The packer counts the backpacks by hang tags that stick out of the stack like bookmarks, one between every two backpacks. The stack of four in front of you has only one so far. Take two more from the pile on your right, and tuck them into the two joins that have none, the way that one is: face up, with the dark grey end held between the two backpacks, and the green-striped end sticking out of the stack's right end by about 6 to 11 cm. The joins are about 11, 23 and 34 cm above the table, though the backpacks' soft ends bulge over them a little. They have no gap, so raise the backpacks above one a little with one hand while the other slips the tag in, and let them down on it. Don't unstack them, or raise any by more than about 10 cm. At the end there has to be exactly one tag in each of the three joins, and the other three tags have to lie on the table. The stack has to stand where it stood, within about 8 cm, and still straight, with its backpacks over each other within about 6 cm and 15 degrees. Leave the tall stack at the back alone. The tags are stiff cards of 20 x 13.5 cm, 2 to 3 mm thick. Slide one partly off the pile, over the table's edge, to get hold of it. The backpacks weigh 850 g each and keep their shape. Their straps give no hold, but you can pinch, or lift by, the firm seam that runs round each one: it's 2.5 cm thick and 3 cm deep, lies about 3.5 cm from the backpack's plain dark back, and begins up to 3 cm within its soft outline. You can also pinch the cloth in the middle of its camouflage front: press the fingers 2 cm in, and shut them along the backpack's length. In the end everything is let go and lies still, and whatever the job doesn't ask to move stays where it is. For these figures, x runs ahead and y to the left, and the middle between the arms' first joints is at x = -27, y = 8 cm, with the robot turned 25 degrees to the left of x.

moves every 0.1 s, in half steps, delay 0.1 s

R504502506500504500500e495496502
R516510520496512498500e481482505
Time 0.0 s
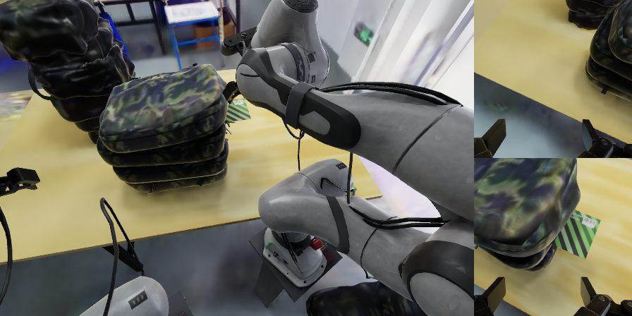C552 R503617402473588540581499559088e575573269 L376616313471586541582500557088e479574200

R534520543494526500500e457464514
R558536572488542497500e429440529
R585552601486558498500e401416549
R612570625482570497500e380396578
R639586639478582495500e369384610
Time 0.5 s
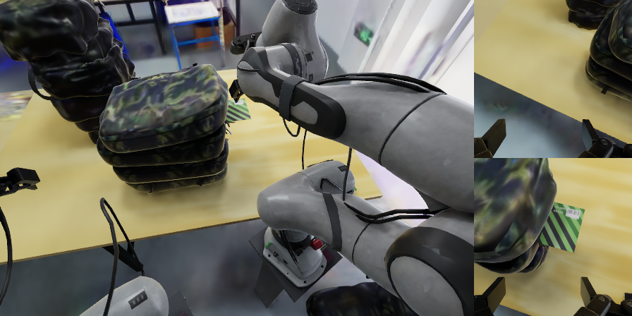C552 R513624410481590539593504538088e566566274 L376616313471586541582500557088e479574200

R667604644476592494500e367382646
R691622639474598495500e377386683
R713644627471604496500e396400715
R656608592479574498500e431430673
R667624577479576498500e457448690
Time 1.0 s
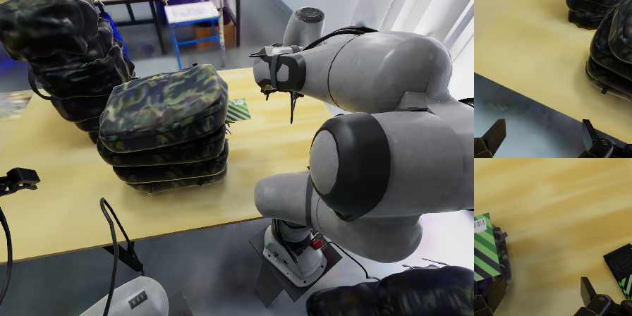C552 R547646429501596529598505479088e548551295 L376616313471586541582500557088e479574200

R682640557480584500500e482466701
R718670534478596501500e507482720
R670634524482572501500e515492676
R671650507483572504500e541508680
R668662488485578505500e565526675
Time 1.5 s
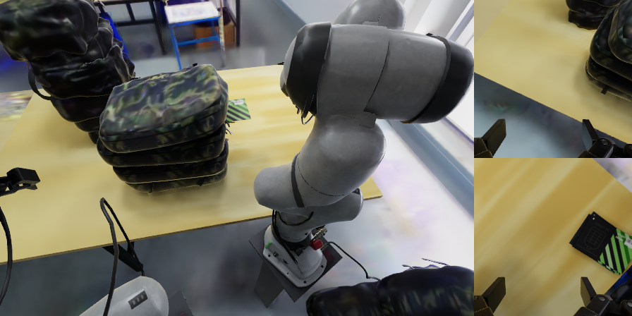C552 R579672432509599514576502435088e547546325 L376616313471586541582500557088e479574200

R681682462484586506500e590542673
R681694436482586507500e611558664
R665692424483580508500e624570644
R631676427488572508500e625574616
R597650439491560507500e613572587
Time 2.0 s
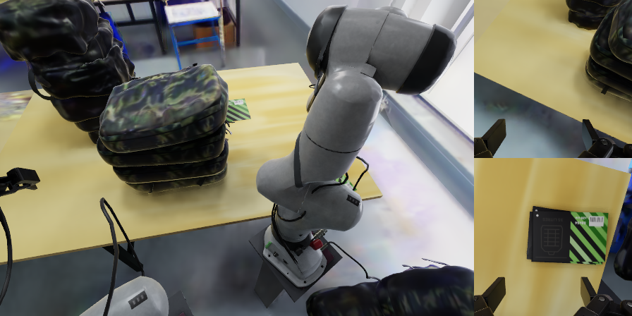C552 R610705416506600498533496406088e561553349 L376616313471586541582500557088e479574200

R566616456493548506500e592562560
R542576479497532503500e564544538
R526540500500518500500e537526520
R514514513503510499500
R507500518503504499500
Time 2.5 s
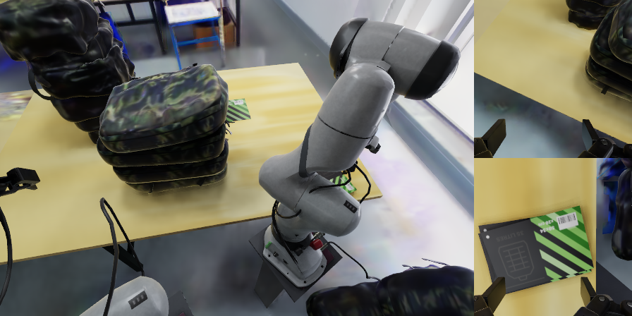C552 R618720407502600493513493401088e574561358 L376616313471586541582500557088e479574200

R506496518
R507498514
R507498509
R508500508
R505500504
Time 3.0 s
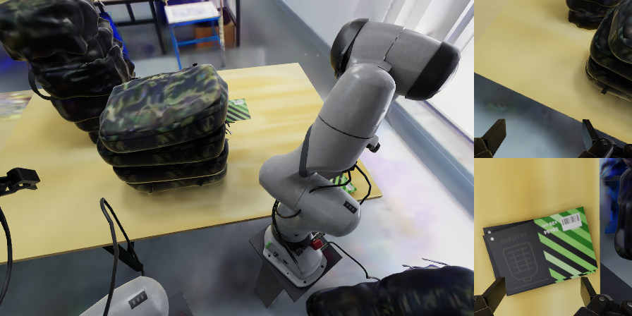C552 R618720409502600494512494401088e574561358 L376616313471586541582500557088e479574200

hold
hold
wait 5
R490514509
R478528517
R457554534500498500500
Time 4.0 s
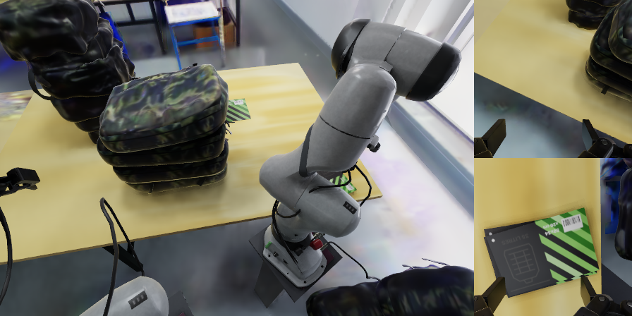C552 R618721410502600494512494401088e575563360 L376616313471586541582500557088e479574200

R442576549501496498500
R431594560
R428602563501494498500
R449602550
R469600537
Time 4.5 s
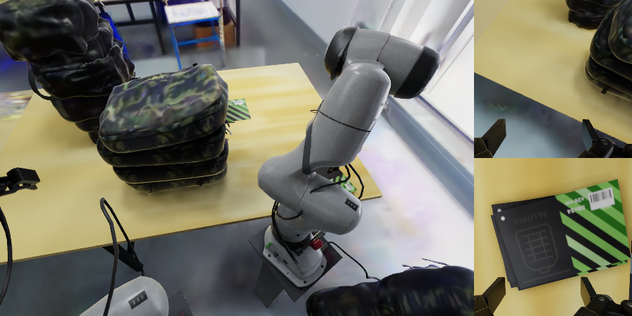C552 R604735419501600495515494401088e576571370 L376616313471586541582500557088e479574200

R494586519
R509572510
R516552504
R518534503
R516518504
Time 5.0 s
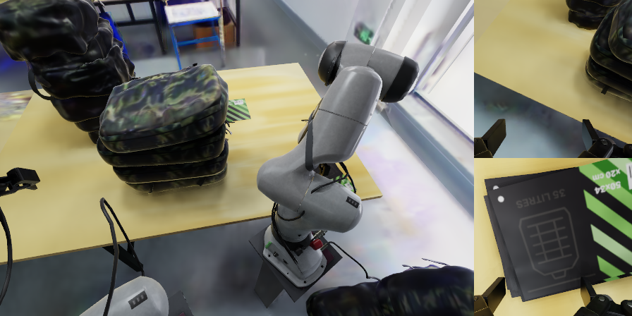C552 R602748421501600494515494401088e578581379 L376616313471586541582500557088e479574200

R512506503
R510500502
R508498501
R508498501
R509498499
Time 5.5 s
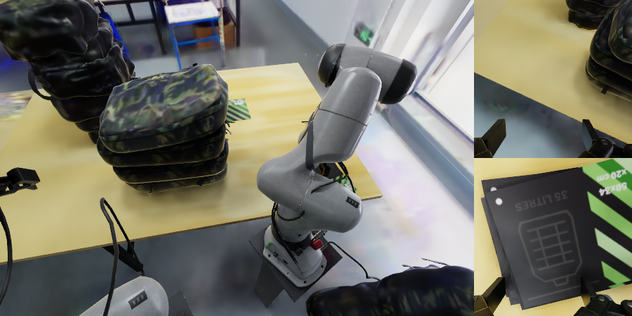C552 R602749422501600495515494401088e578583380 L376616313471586541582500557088e479574200

R506498500
R504498500
hold
hold
hold
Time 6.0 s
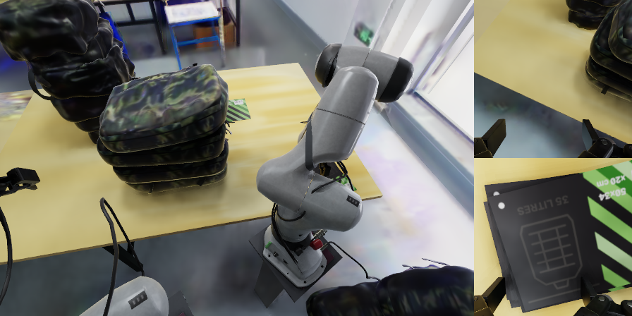C552 R603749422503600494515494401088e577583381 L376616313471586541582500557088e479574200

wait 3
R502500496499496502500e506500496
R514500488499488502500e512500492
R528500479498474504500e521500487
R549500466498460504500e533500479
R563500455498450506500e542500472
R569500449500446506500e549500466
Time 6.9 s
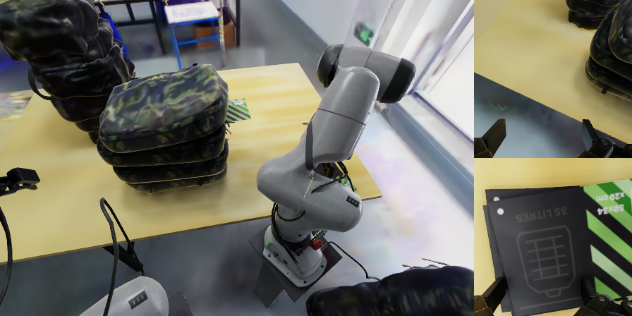C552 R608749419504600494530493405088e579583379 L376616313471586541582500557088e479574200

R568500446500444506500e550500465
R562500450500446506500e544500467
R548500459500452506500e536500472
R531500472500464504500e526500479
R514500487500476504500e517500485
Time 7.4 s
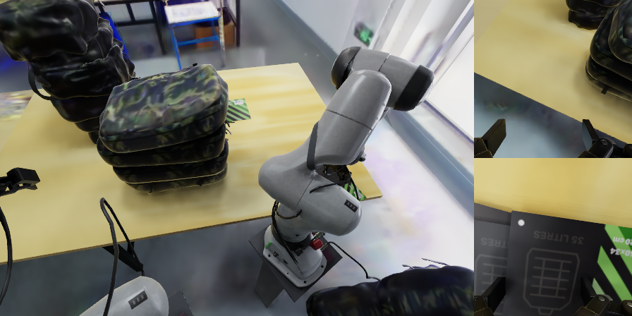C552 R620749410503600494556493417088e586583375 L376616313471586541582500557088e479574200

R504500495501486503500
R498500499501490503500
R497500501501494503500
R497500501501494503500
R497490501 L509514508498504495478
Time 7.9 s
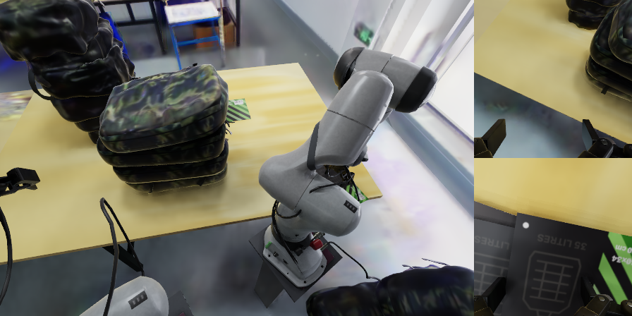C552 R621749409503600494560493420088e587583374 L376616313471586541582500557088e478573200

R497480501498498504500 L517526516496506490478
R500454496497504507500 L540558534492516477480
R502428490493508512500 L560584554488524467490
R510406472488512523500 L582606569488530456500
R517392455487516536500 L592616576487534449500
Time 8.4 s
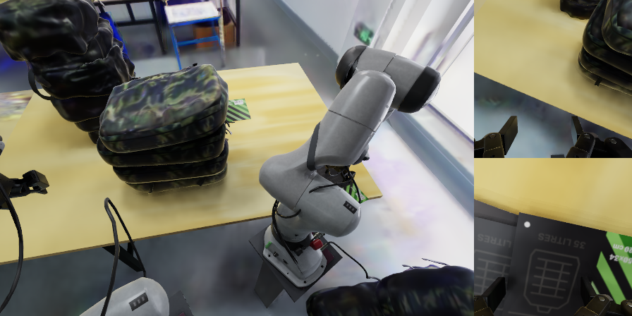C552 R621745408499600491559493420088e588580369 L383627318484591539585493551066e471568202

R524394438489518547500 L598618576490534446500
R529402426494520556500 L601616575491534444500
R528422423506520557500 L603608576497530445500
R524440428516520559500 L604602579502528444500
R519458434528518557500 L605594581506524444500
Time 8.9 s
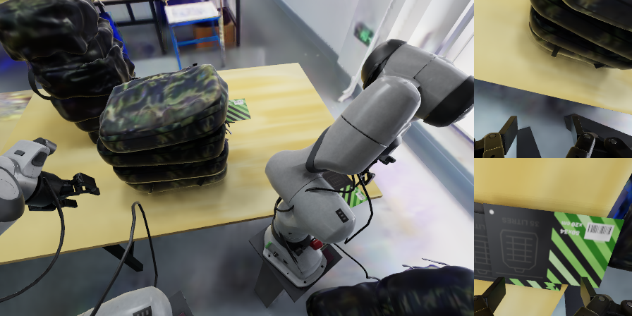C552 R628730393469595490549506413088e595573352 L403649330523591534587465535066e450556211

R519466441536518554500 L607592582509522443500
R521480450544518549500 L608586583513518445500
R522488457549520543500 L609582585517514444500
R522498464557520535500 L607574591521508446500
R523500471562522528500 L604570594523504447500
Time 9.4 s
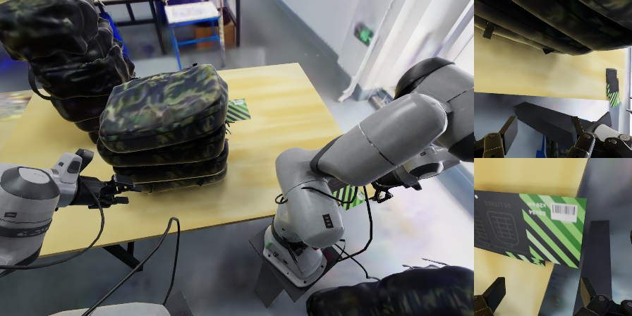C552 R634726378446582515533538414088e605576334 L427665343560571538569431522066e433549231

R524502473564522523500 L600566597524498447500
R528500475566522519500 L597560600526494448500
R527506481566524513500 L588556605529486452500
R530512486567524506500 L580554608530478454500
R528520495568526498500 L570554608531472459500
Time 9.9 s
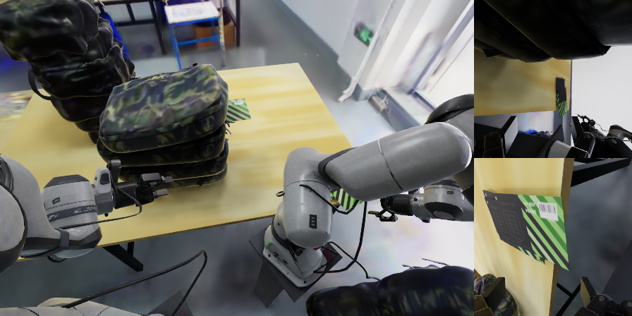C552 R637730367443566550518569430088e612586314 L448673358577536553536407512066e431549265

R527526498569526492500 L564554605529466462500
R527528503566526489500 L555552601526460465500
R529528504564526488500 L549550599522454468500
R529520508554524490500e515580443 L537546592516452472500
R529510512544520493500e514566471 L530542584513450475500
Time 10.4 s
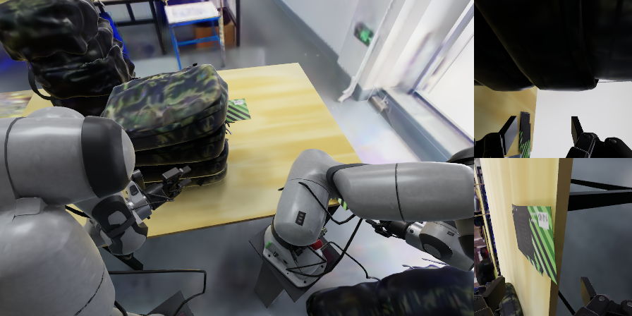C552 R639737363456547577515588455088e615598297 L459681375564509577510401504066e441559294

R526500515528512495500 L518530566510458481500
R523492518517506496500 L511520552508468486500
R520484519512502498500 L503510534508480492500
R517482516509500499500e507498525 L497500523506490496500
R515482515507500499500e507498525 L494494515505494498500
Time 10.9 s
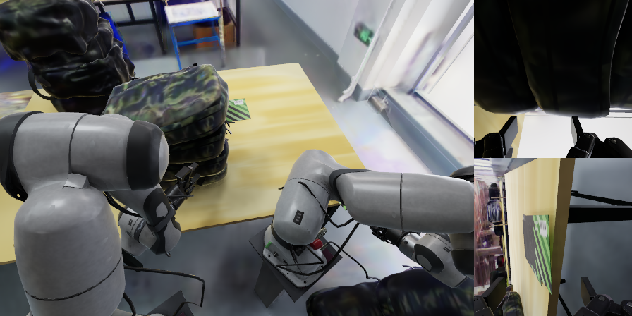C552 R641739363461540583515592463088e616604294 L463686383548502588500400502066e447567303

R513486514507500499500 L493492512504496500500
R509490510 L495490511504496500500
R504492506 L497490512
R502494501 L499492508
R499496497 L500496504
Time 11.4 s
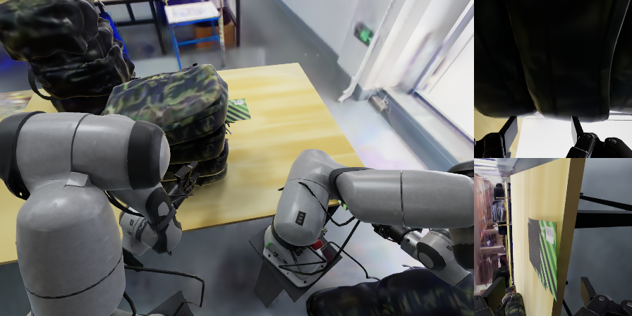C552 R643738365461537584516593466088e617605296 L462685385547501588500400501066e447567304

R500498496
R499498497
hold
hold
hold
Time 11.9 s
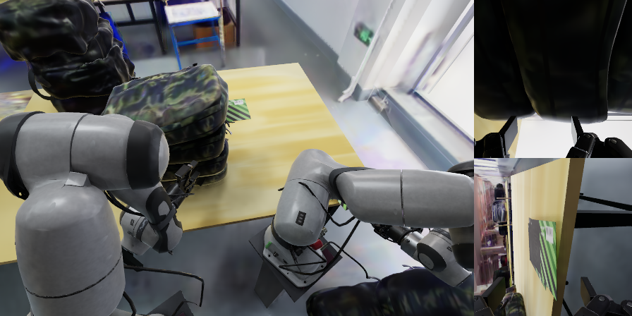C552 R643738365461537584516593466088e617605296 L462685385547500588500400500066e447567304

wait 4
R498504506508502506460 L504500510
R493512510518500510460 L507500520
R491530520534502517460 L513500540
R492554525549502523465e521670485 L519502558
R490570528553504524475e519698491 L521506563
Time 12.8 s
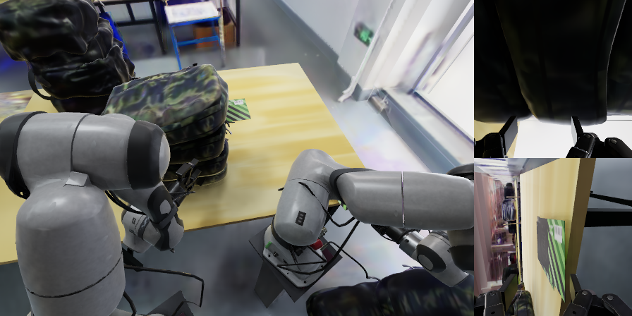C552 R641736367458525587510597477055e618612296 L463684388546498589500400498066e447568305

R491580531551504524484 L521510563e495510511
R491572537537502516494 L517512557494502500500e492510509
R490556544522500509500 L512512553494500500500
R494536545512500503500e506562533 L507512551494500500500
R495520548e510528539 L508512549494500500500
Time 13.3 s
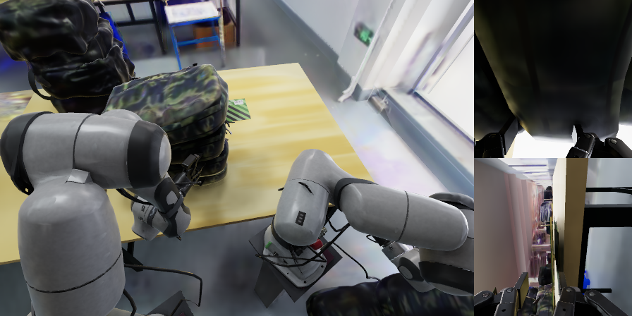C552 R637744373459500591499600499040e620633296 L467684398547498588501400497066e447569306

R494514541 L509512541494500500500
R489514532 L509512536493500497500e488506508
R489516517 L504512526493500497500e487504505
R492518503 L499510517493500497500
R494518498 L495510511494500500500
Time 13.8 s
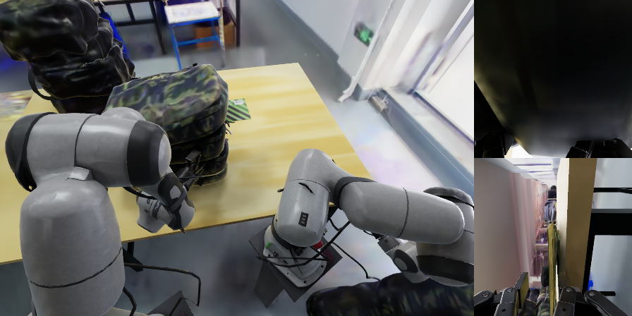C552 R636744379458499591500600501040e621635300 L469684403547497588500400497066e446570307

R495518496 L497510507494500500500
R496516498 L500510506493502501500
R496516498 L500510504493502501500
R496514500 L500506504
R497514503
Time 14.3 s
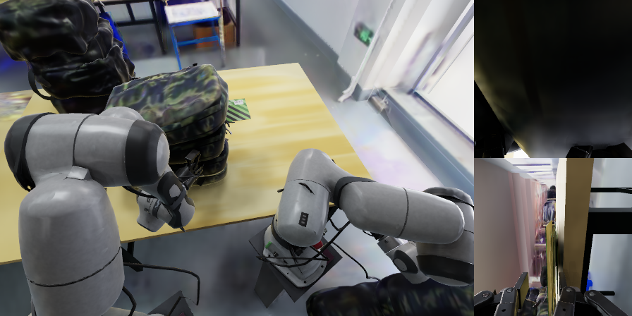C552 R636745378458500591500600500040e621635300 L468685404546499589501400499066e446571308

R498512504
R500510504 L503498497
R501506503 L503498497
R502504501 L503496497
L502496496
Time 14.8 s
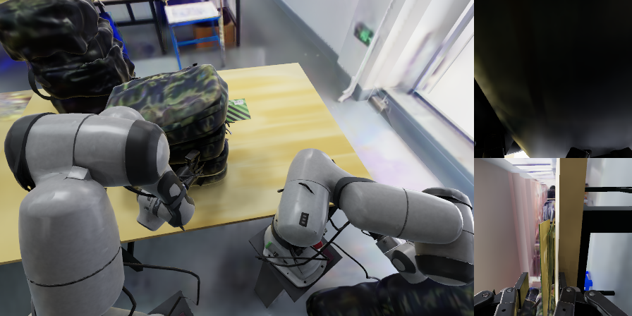C552 R636746379458499591500600501040e621636300 L468686404547500588500400500066e446571308

L501496498
L498496499
L498496499
L498496499
R500500500499500502460 L498496499500500500460
R500498500499500502460 L498496499500500500460
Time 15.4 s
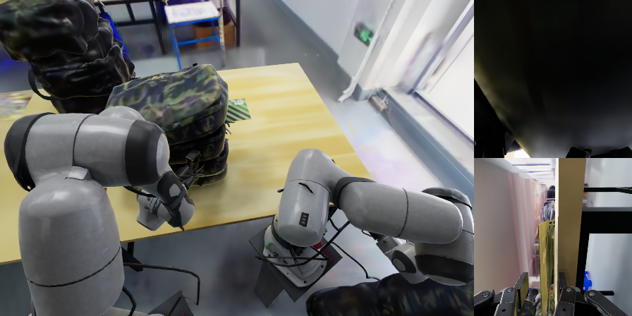C552 R636746379458500591500600500036e621637300 L469685404547500588500400500064e446571308

R500498500499500502464 L498498499500500500460
R500498500499500502474 L498500499500498500460
R500498500499500502483 L499500497500498500460
R500498500499500502493 L498500499500498500466
L498502499500498500475
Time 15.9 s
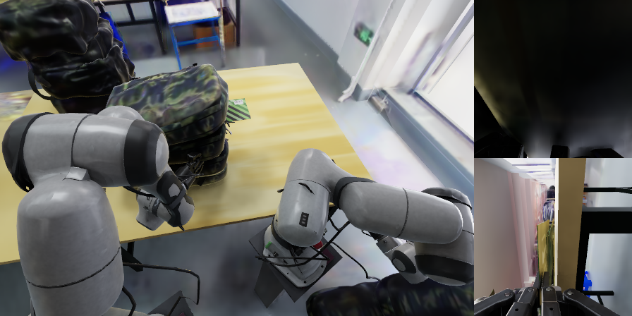C552 R636746379458500591500600500004e621637300 L469685404547500588500400500025e445570307

L498502499500498500476
L498502499500498500476
hold
hold
hold
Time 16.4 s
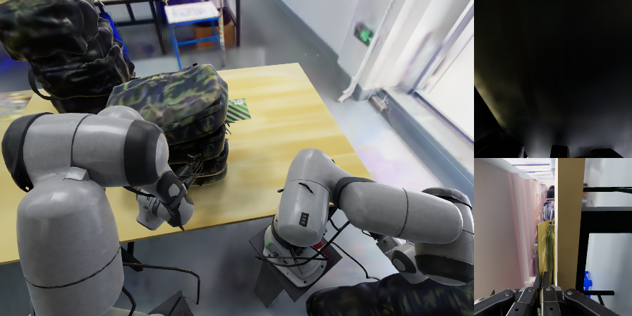C552 R636746379458500591499600500004e621637300 L469685404547500588500400500025e445570307

hold
hold
hold
hold
hold
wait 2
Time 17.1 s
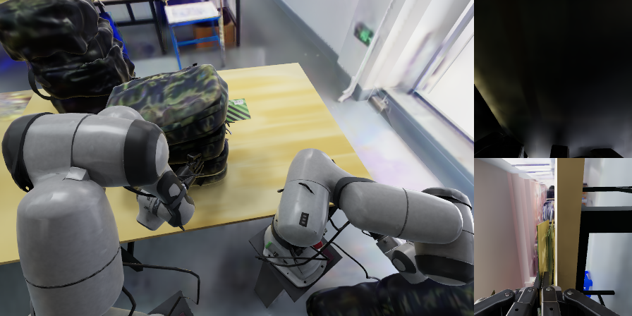C552 R636746379458500591499600500004e621636300 L468685404547500588500400500024e446570307

hold
R499490502
R499482502
R495458507
R493436512501498498496
R468416530501486498496
R446406545499474497496 Le482500501
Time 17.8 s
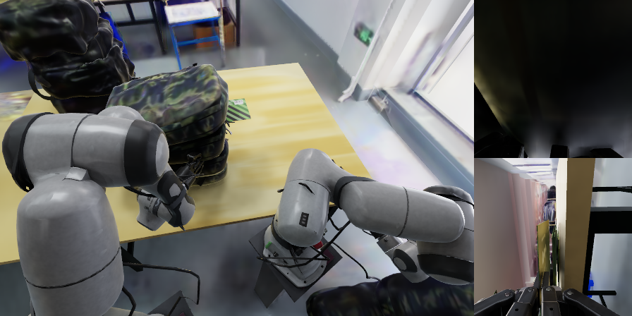C552 R636741380458499591499600501004e622632302 L468685404547500589500400500024e445570307

R409402566498456499496 Le480500502
R379404581496440498496
R359406588497428497496
R352406587497424497496
R354406584497424497496 L498498499497502501490
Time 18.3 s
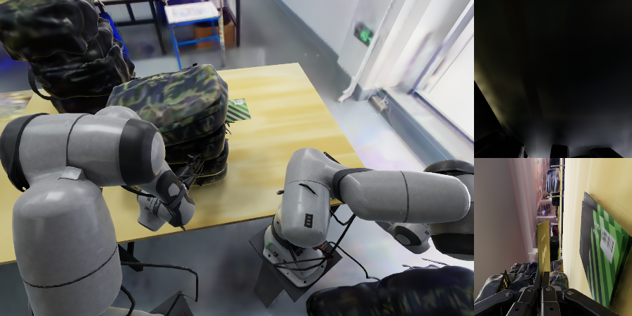C552 R619726397433498574499600501004e623620314 L468685404546500589500400500024e444570307

R357406576497426497496 L497494501
R360408573497428497496 L498484504492502499490
R364410571498428499496 L498474504487502499490e482466464
R366412569498430499496 L497462507484502497490e482456451
R370416571499430497496 L496452509481504494490
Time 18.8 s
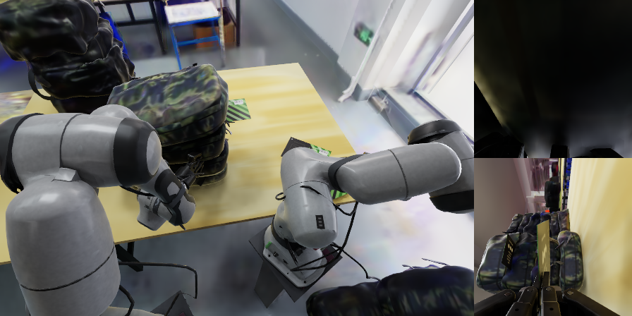C552 R592710417408498539499600500004e621611335 L468685404545504589501400504025e443568305

R375418571499432497496 L497440512482504492490
R382420574500432496496 L496434514482502490490
R388428565500436496496 L497432516482502490490
R392438556500440496496 L497432518482500490490
R394456529500454496496 L496434520482500490490
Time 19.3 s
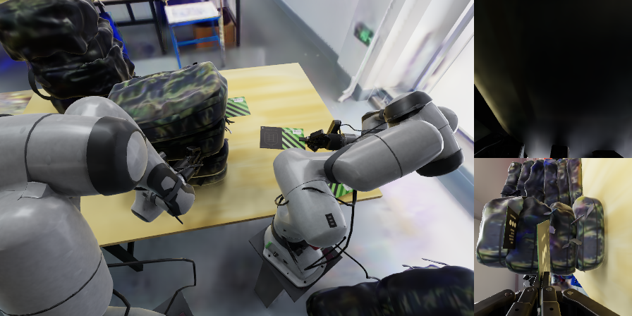C552 R566695433400499501499600500004e614607355 L468679405546514588500401515025e441561297

R396472506501464498496 L498434521482500490490
R402484485501474498496 L498442521487500490490
R406492471501482498496 L499448519489500491490
R424496470502488496496 L499458517493500491490
R440498472502490496496 L502464516496502490490
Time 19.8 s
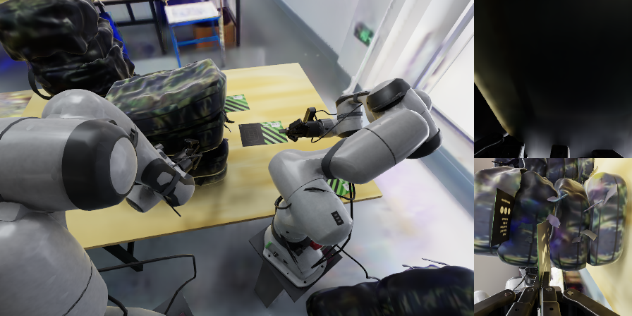C552 R545691435401497485497600499004e609606365 L467674406546520586500403523025e442557291

R468498478502494494496 L502468516498502490490
R489498485503496493496 L502470516499502491490
R503498488503498493496 L503470514499500491490
R506498492505498493496e503486488 L503470514499500491490
R506498492504498495496 L503472514499500491490
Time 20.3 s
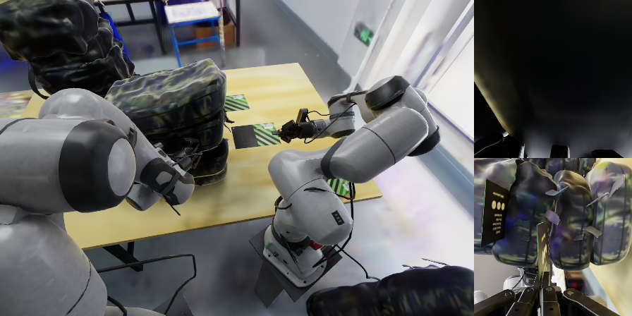C552 R540691434401497483498600498004e608605365 L467673406546521586499403524025e442556290

R506498492504498495496 L503474514500500494490
R507498490 L502480512
R506498492 L502484510
R503498493 L501490507
L502490505
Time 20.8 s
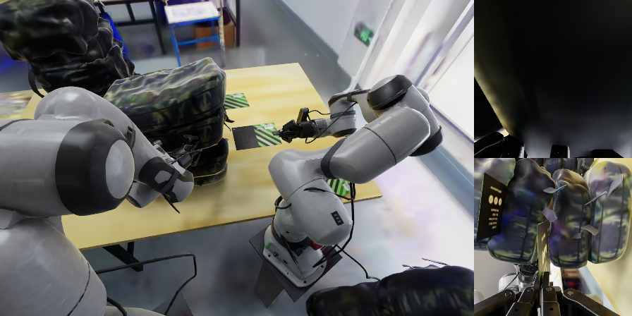C552 R541691433402500483500600499004e608604364 L467671407547521586496403526024e442556289

L502492505
L502492505
L500492504
L500492504
L501494503
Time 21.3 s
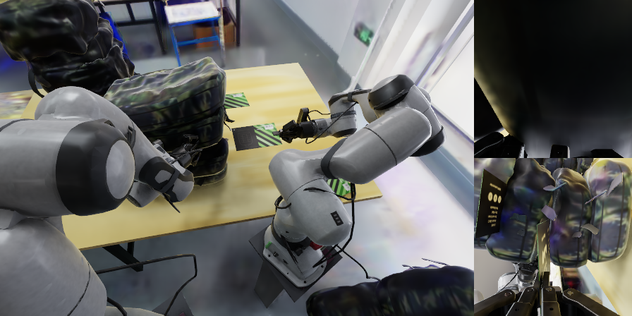C552 R541691432402500482500600499004e608603364 L468671407547520586496403525024e442556289

L501494503
hold
hold
hold
hold
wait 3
